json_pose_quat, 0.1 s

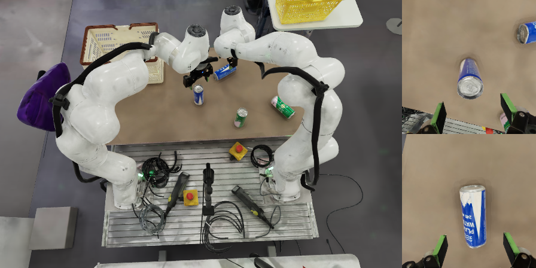R 566 -143 101, 0 0 -100, -86 -51 0, 88. L 393 11 172, 0 0 -100, 48 -88 -1, 87. Camera -258 13 1177, 36 0 -93, -5 -100 -2
{"right": {"position": [0.566, -0.143, 0.101], "rotation": [0.001, 0.869, -0.495, -0.001], "gripper": 0.088}, "left": {"position": [0.393, 0.011, 0.172], "rotation": [0.002, -0.969, -0.245, 0.001], "gripper": 0.087}}

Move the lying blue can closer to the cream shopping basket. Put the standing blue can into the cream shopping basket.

{"right": {"position": [0.566, -0.144, 0.074], "rotation": [-0.001, 0.869, -0.495, -0.001]}, "left": {"position": [0.395, 0.012, 0.148], "rotation": [0.002, -0.969, -0.246, 0.001]}}
